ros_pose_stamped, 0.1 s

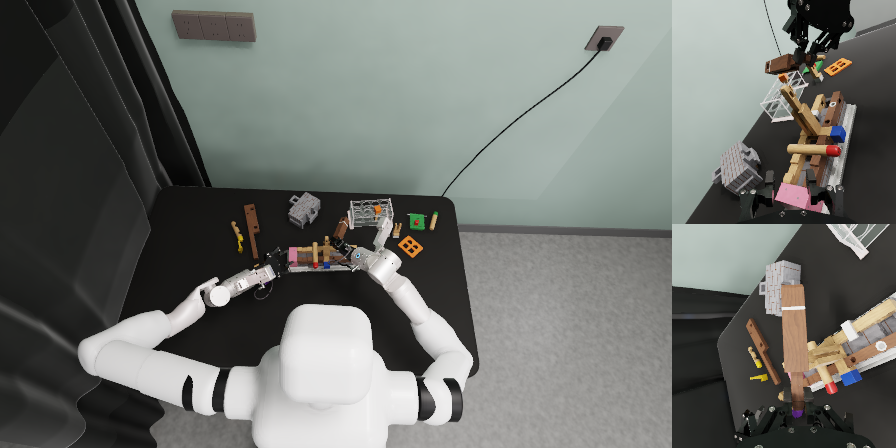R 483 -20 201, 61 50 -62, -28 -60 -75, 12. L 456 141 146, 65 -72 -24, -72 -48 -50, 33. Camera -137 -11 1309, 53 0 -85, 3 -100 3
right_pose: {position: {x: 0.4830, y: -0.0200, z: 0.2009}, orientation: {x: -0.861, y: 0.264, z: -0.241, w: 0.362}}
right_gripper: {position: 0.0119}
left_pose: {position: {x: 0.4562, y: 0.1406, z: 0.1457}, orientation: {x: 0.607, y: -0.502, z: 0.609, w: 0.092}}
left_gripper: {position: 0.0334}

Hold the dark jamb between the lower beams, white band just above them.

right_pose: {position: {x: 0.4645, y: -0.0120, z: 0.2084}, orientation: {x: -0.824, y: 0.334, z: -0.229, w: 0.397}}
right_gripper: {position: 0.0000}
left_pose: {position: {x: 0.4599, y: 0.1089, z: 0.1495}, orientation: {x: 0.545, y: -0.557, z: 0.621, w: 0.081}}
left_gripper: {position: 0.0336}
